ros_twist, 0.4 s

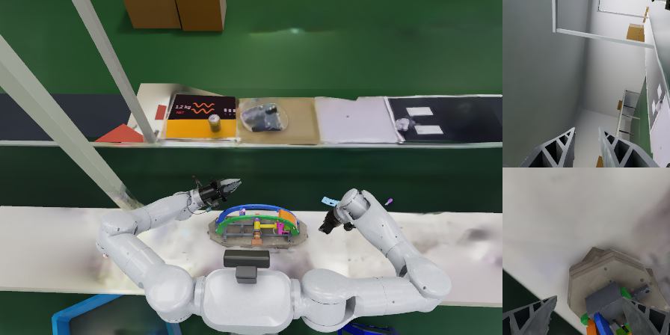R 337 -287 137, 4 34 -94, -83 53 15, 45. L 455 64 293, 34 -91 26, -9 -30 -95, 17. Camera -124 -32 1317, 53 4 -85, 3 -100 -2

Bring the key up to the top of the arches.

right_twist: {linear: {x: 0.005, y: -0.056, z: -0.008}, angular: {x: -0.11, y: 0.00, z: -0.30}}
right_gripper: {position: 0.046}
left_twist: {linear: {x: 0.000, y: 0.000, z: 0.000}, angular: {x: 0.00, y: 0.00, z: 0.00}}
left_gripper: {position: 0.017}
